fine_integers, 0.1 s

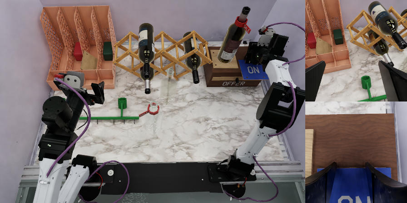R 523 -449 152, 83 0 -56, -1 -100 -1, 46. L 249 256 339, 98 -20 0, -20 -98 0, 86. Camera -170 42 941, 49 -1 -87, -1 -100 0
52322,-44931,15206,-27684,245,-14690,4618,24949,25593,33926,21164,-2131,21186,8615

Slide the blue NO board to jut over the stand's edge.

51720,-45414,17946,-27641,185,-14895,4574,24967,25590,33917,21184,-2147,21175,8622
